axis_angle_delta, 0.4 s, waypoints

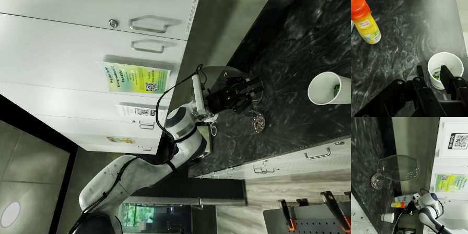R 497 -258 240, -2 -76 -65, -99 11 -10, 31. Camera 131 -597 552, 54 83 -13, 0 -16 -99

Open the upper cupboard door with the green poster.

position: 3.4 7.9 14.2; rotation: -0.36 0.25 0.90 23.5; gripper: 3.1
